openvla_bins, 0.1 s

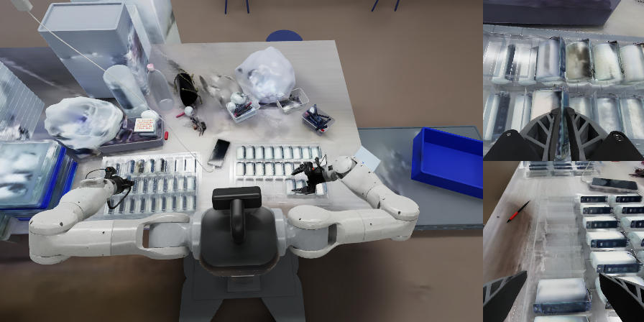R 248 99 1239, -75 28 60, 4 -89 46, 78. L -529 97 1225, 7 -9 99, 99 -10 -8, 6. Camera 1232, -2 -46 -89

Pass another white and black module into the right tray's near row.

109 126 123 128 129 131 255 132 124 121 128 128 128 0
